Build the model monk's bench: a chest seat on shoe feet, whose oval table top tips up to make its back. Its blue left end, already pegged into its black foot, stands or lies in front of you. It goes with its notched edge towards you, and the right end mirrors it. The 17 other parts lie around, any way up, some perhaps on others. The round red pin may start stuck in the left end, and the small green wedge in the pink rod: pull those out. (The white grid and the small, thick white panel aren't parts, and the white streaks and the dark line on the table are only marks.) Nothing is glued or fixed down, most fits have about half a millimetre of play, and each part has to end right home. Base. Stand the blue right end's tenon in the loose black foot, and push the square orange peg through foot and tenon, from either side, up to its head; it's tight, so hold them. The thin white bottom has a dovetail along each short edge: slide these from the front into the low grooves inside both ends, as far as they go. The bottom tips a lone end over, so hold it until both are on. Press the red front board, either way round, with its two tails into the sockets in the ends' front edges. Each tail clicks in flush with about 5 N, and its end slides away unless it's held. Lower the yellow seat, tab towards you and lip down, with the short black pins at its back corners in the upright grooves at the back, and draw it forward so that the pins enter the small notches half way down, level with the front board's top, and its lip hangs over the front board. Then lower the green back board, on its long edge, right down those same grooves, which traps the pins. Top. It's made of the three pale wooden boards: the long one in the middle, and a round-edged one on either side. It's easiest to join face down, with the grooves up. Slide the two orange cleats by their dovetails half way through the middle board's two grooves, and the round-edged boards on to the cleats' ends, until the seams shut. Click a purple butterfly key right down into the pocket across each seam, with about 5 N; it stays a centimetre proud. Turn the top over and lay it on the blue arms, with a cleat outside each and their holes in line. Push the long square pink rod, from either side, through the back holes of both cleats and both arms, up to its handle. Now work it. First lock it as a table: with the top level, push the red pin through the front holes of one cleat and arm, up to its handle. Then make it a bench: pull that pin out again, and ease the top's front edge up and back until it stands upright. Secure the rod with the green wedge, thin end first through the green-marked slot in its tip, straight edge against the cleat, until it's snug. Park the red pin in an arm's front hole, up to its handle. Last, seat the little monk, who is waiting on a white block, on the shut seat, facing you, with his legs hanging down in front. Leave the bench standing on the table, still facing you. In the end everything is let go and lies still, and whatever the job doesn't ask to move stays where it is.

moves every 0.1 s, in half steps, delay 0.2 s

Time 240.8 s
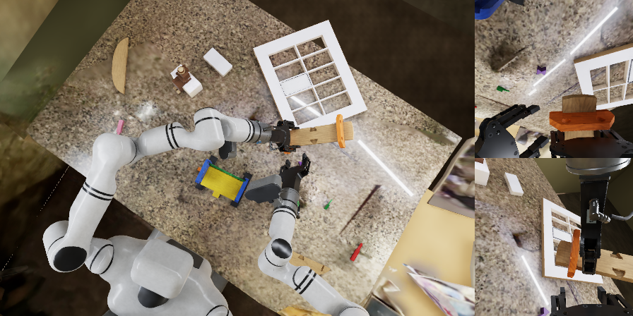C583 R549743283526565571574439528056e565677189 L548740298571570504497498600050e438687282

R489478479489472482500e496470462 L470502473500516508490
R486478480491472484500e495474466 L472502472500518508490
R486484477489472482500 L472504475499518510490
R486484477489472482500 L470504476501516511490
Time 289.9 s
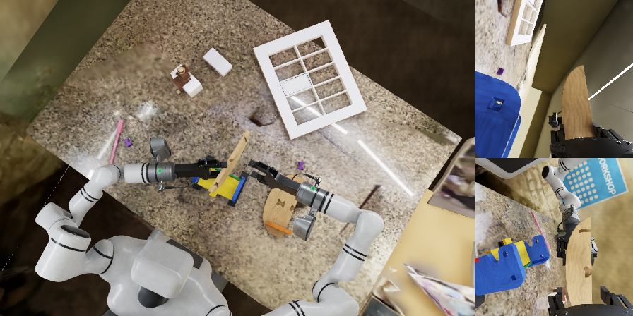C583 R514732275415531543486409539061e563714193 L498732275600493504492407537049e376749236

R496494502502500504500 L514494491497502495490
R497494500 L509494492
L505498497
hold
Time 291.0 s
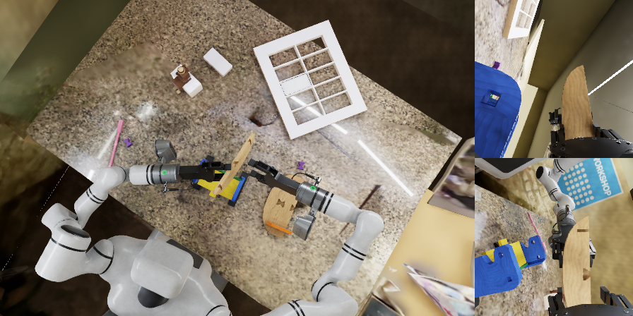C583 R513730276414528543489408538061e563715193 L501731273599489503489408538049e378750235

R490506505
R489506506
R490506505
R490504505
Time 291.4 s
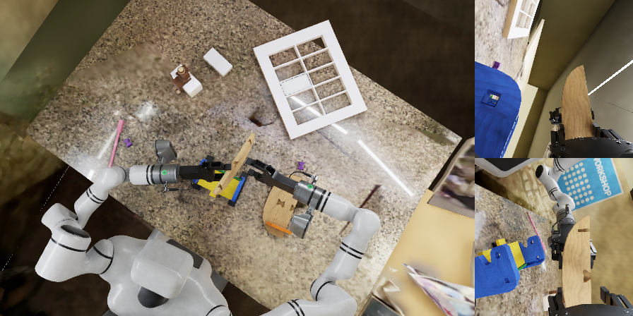C583 R512731277414528543489408538061e562715194 L501731273599489503489408538049e378750235

R488506505500500500500
R490506505
R492506503
R490506505
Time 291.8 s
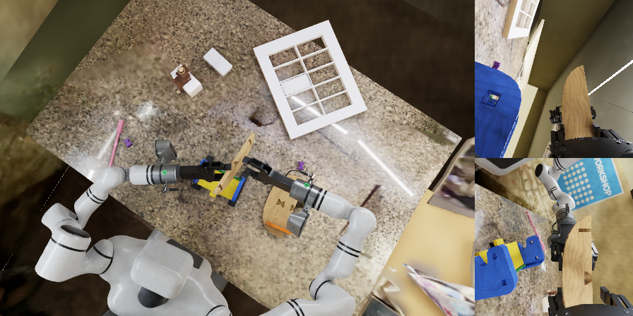C583 R509731278414528543489408537061e562716194 L501731273599489503489408538049e378750235

R489506503
R489506506
R489506506
R489504506
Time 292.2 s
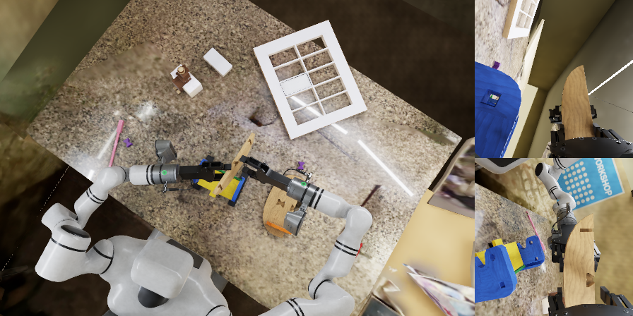C583 R508732279414528543489408537061e561717194 L501731273599489503489408538049e378750235

R488504505
R486504506
R488506505
R493504502
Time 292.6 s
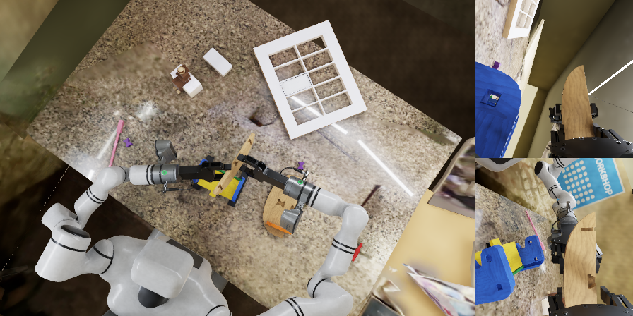C583 R506733280414528543489408537061e561718195 L501731273599489503489408538049e378750235

hold
hold
hold
R500502500500502500460
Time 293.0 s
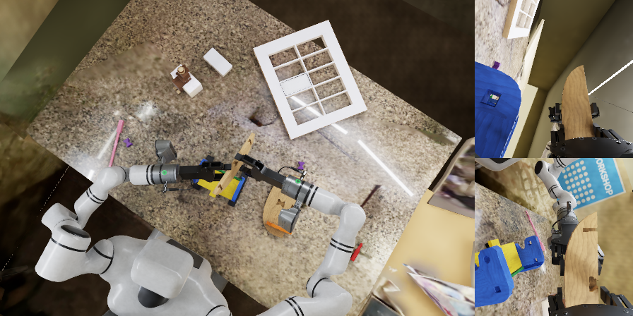C583 R504733280414528543489408537061e561718195 L501731273599489503489408538049e378750235

R500502500500500500460
R501500501500500500460
R501498501500500500460
R500500500500500500460
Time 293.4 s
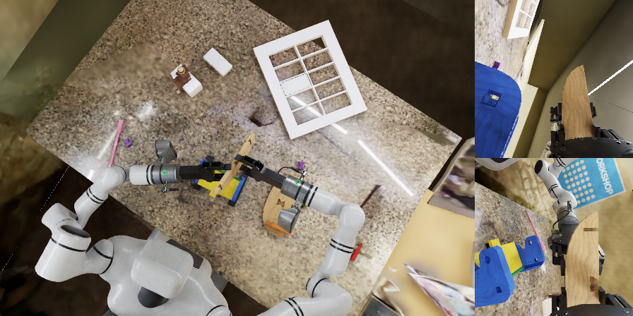C583 R504734280414528544489408537049e561719195 L501731273599489503489408538049e378750235

hold
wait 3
L500500500500500500514
L500500500500500500514
L500500500500500500511
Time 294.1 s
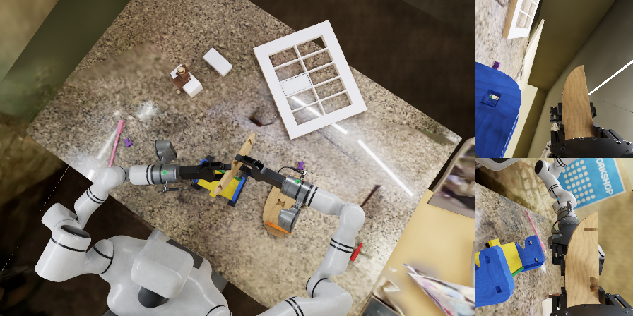C583 R504734280414528543489408537049e561719195 L501731273599489503489408538049e378750235

hold
hold
hold
hold
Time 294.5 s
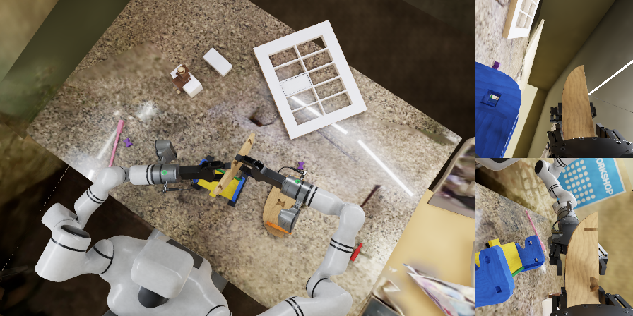C583 R504734280414528543489408537049e561718195 L501731273599489503489408538061e378750235

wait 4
R510498501 L490500499
R518498500 L483502498
R520496499500500497490 L480504501501500501500
R517496499 L485504502
R514496499 L486504501
R513496501 L487504499500500503500
